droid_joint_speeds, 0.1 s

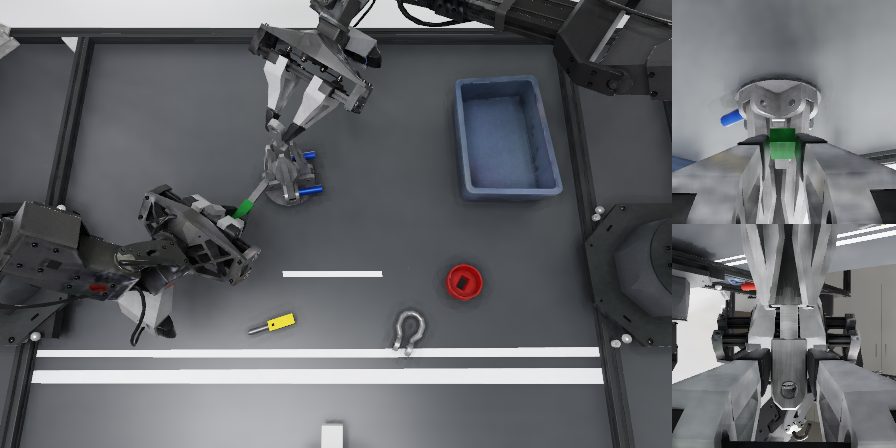R joints -37 42 -26 60 84 76, 160 62 164, -72 49 -50, -56 -83 -1, 20. L joints -9 0 46 59 42 70, 67 130 85, 52 -35 -77, 56 83 0, 14. Camera -130 -14 704, 29 1 -96, 0 -100 -1

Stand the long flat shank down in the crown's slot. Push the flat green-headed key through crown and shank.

[0.00, 0.00, 0.00, 0.00, 0.00, 0.00, 1.00, 0.02, 0.33, 0.08, 0.43, -0.20, -0.56, 1.00]
